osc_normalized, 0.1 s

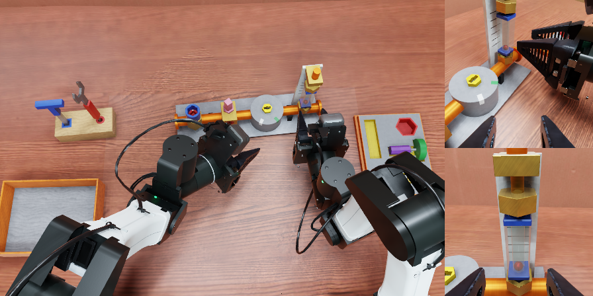R 394 -139 101, 99 7 -12, 7 -100 -1, 43. L 323 -1 126, 52 -78 -35, -82 -57 7, 32. Camera 37 41 896, 35 1 -94, -3 -100 -2

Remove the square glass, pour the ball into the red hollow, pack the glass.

[0.000, -0.001, 0.003, -0.003, -0.003, -0.007, 0.16, 0.000, 0.000, 0.000, 0.000, 0.000, 0.000, 0.34]
